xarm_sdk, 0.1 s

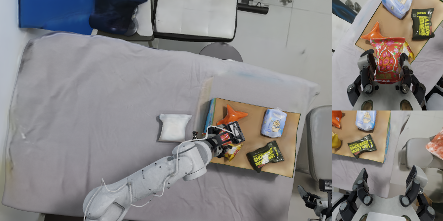R 397 -406 248, 56 10 -82, 17 -98 -1, 109. L 504 -77 202, 37 -53 -77, -82 -58 0, 65. Camera 509 142 1334, 4 0 -100, 19 -98 0
right.set_servo_cartesian([397.2, -405.6, 248.0, -179.6, -35.0, 9.7])
right.set_gripper_position(768)
left.set_servo_cartesian([504.3, -77.2, 202.0, 179.7, -39.9, -54.6])
left.set_gripper_position(457)

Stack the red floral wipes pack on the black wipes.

right.set_servo_cartesian([397.3, -405.8, 248.0, -179.5, -35.1, 9.6])
right.set_gripper_position(772)
left.set_servo_cartesian([497.4, -110.7, 202.1, 180.3, -40.1, -55.9])
left.set_gripper_position(168)
